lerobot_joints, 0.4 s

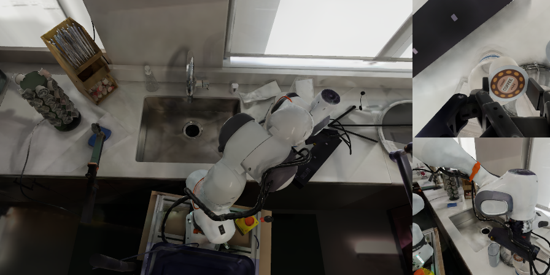R joints -57 9 16 -127 -3 140 -57, 428 -366 182, 5 -5 -100, -32 95 -6, 49. Camera -188 -7 1278, 43 6 -90, 18 -98 2
{"j1.pos": -56.7, "j2.pos": 8.6, "j3.pos": 16.3, "j4.pos": -126.9, "j5.pos": -3.4, "j6.pos": 140.0, "j7.pos": -57.2, "grip.pos": 56}

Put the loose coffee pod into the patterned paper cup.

{"j1.pos": -57.1, "j2.pos": 14.0, "j3.pos": 17.6, "j4.pos": -120.1, "j5.pos": -1.0, "j6.pos": 136.3, "j7.pos": -66.0, "grip.pos": 11}
